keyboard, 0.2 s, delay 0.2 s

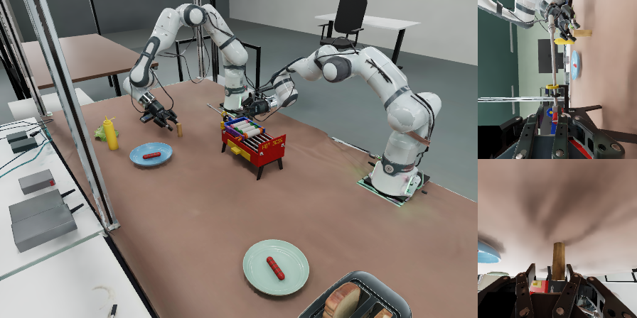R -343 745 1455, 73 58 -36, 42 3 91, 58. L -4 648 1405, -81 0 -59, 0 100 0, 24. Camera 806, 0 55 84, 100 0 0

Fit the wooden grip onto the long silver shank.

R> d1 r3 i4 j7 x1 L> x1
